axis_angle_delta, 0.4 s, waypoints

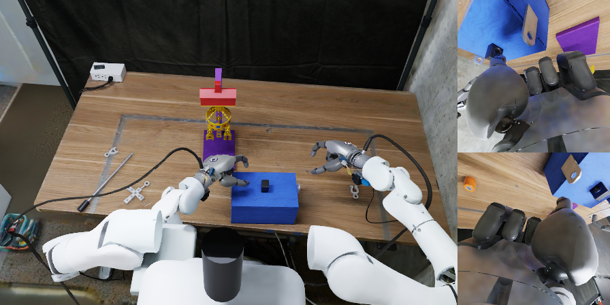R 438 -237 202, 2 64 -77, -100 6 2, 56, tips 6 -128 241, 9 -199 245, 17 -136 140, 37 -141 133, 51 -143 120. L 388 -10 176, 15 -60 -78, 99 15 8, 51, tips -41 134 239, -41 196 240, -8 145 143, 13 145 141, 30 153 122. Camera -339 -14 1292, 59 5 -81, 9 -100 1

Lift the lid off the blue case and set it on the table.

right position: -2.2 -0.6 1.1; rotation: -0.95 -0.09 0.30 13.3; gripper: 5.8; thumb: 0.0 0.0 0.0
left position: -1.7 -4.8 0.7; rotation: 0.73 0.54 -0.43 9.6; gripper: 5.0; thumb: 0.0 -0.1 0.0; index: 0.0 0.1 0.0
